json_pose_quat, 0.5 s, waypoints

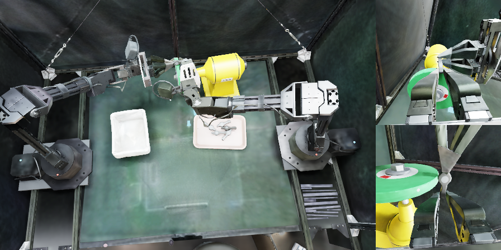R 293 -25 241, 93 14 -34, 32 12 94, 12. L 290 28 242, 16 -99 -2, -94 -16 31, 8. Camera -221 -6 1044, 32 -1 -95, -7 -100 -1
{"right": {"position": [0.293, -0.025, 0.241], "rotation": [0.389, 0.512, 0.638, 0.425], "gripper": 0.012}, "left": {"position": [0.290, 0.028, 0.242], "rotation": [0.529, 0.611, -0.372, 0.457], "gripper": 0.008}}

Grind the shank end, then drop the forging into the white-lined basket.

{"right": {"position": [0.275, -0.029, 0.259], "rotation": [0.385, 0.517, 0.638, 0.421], "gripper": 0.024}, "left": {"position": [0.290, 0.028, 0.257], "rotation": [0.527, 0.612, -0.377, 0.453], "gripper": 0.000}}
